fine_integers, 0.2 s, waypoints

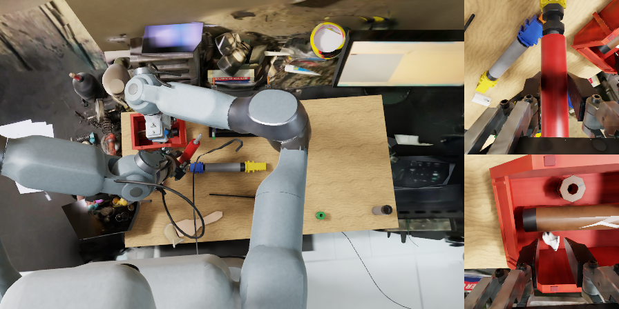R 454 15 194, 0 -1 -100, -2 100 -1, 29. L 331 -43 282, 26 -29 -92, 77 64 1, 26. Camera 145 -157 1460, 16 -1 -99, -7 -100 0
45395,1521,19377,265,-31386,138,2901,33132,-4329,28225,11729,25020,-2204,2593

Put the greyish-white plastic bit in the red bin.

45450,1715,19597,223,-31375,132,3423,33122,-4327,28221,11724,25021,-2200,19
